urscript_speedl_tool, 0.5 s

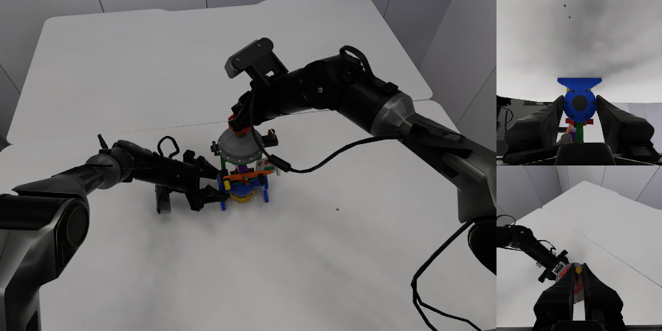R -12 433 456, -55 68 49, 67 0 74, 9. L -64 644 429, 75 63 17, -22 0 98, 52. Camera 688, 0 80 60, 100 0 0

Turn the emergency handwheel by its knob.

speedl(in_tool([0.006, -0.019, 0.002, 0.00, 0.00, 0.00]), a=5) # right
rq_move(255) # right
speedl(in_tool([0.000, 0.000, 0.000, 0.00, 0.00, 0.00]), a=5) # left
rq_move(227) # left
